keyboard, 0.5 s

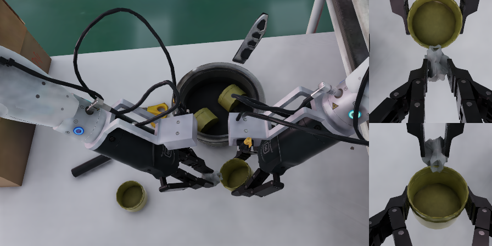R 9 607 187, -57 81 -10, 2 13 99, 61. L -48 600 187, 62 78 -12, -2 -13 -99, 22. Camera 701, -14 88 46, 99 15 0

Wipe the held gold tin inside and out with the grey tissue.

R> d1 x11 L> a5 r21 w4 i11 e14 x11
